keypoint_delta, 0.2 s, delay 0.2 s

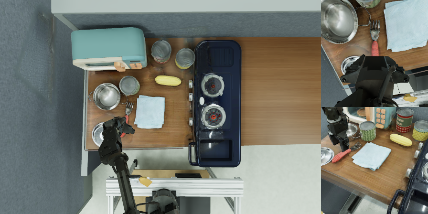R -145 691 -78, -2 100 1, 96 3 -28, 40. Camera 748, -2 100 -2, 100 2 0

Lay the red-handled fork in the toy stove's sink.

R495517500506500494498499497
